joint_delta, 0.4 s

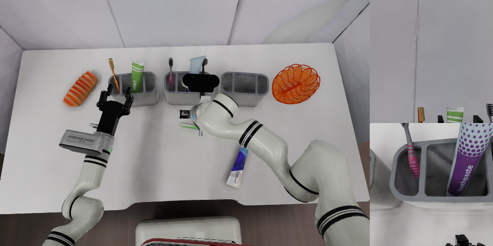R joints 64 120 -119 -46 -142 -60 231, 442 -7 46, 31 17 -94, 3 -99 -16, 0. L joints 7 -114 119 76 147 -25 -167, 465 199 189, 98 -20 -8, -20 -98 3, 48. Camera 151 21 877, 30 -1 -95, -2 -100 1

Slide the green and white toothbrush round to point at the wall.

R518540504624513586453500 L500500500500500500500501
